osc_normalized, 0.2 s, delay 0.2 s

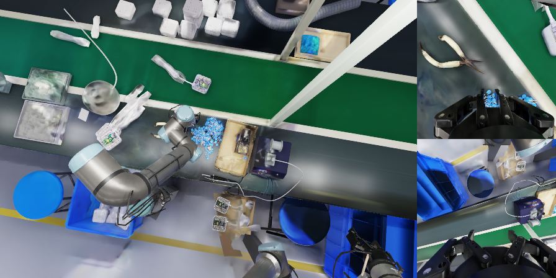R 374 -442 428, 48 1 -87, -1 100 1, 88. L 466 401 39, 1 0 -100, 95 -31 1, 31. Camera 271 163 1338, 14 9 -99, 50 -87 0

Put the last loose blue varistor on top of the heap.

[0.000, 0.000, 0.000, 0.000, 0.000, 0.000, -1.00, -0.002, 0.001, -0.024, 0.008, 0.003, 0.004, 0.53]
